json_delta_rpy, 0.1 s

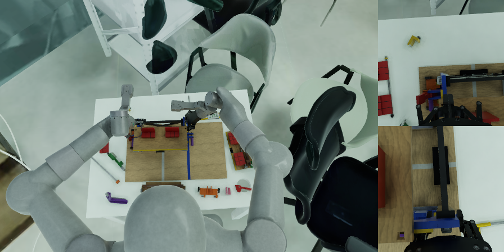R 553 -52 76, 3 51 -86, 100 -5 0, 40. L 536 163 173, 43 -6 -90, -3 -100 5, 0. Camera 18 -35 1278, 40 -2 -92, -7 -100 -1

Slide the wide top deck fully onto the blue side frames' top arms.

{"right": {"position": {"x": -1.5, "y": -3.2, "z": 5.3}, "grip": 0.58}, "left": {"position": {"x": -8.4, "y": -4.0, "z": 8.7}, "rotation": {"roll": -2.3, "pitch": -0.1, "yaw": 0.0}}}
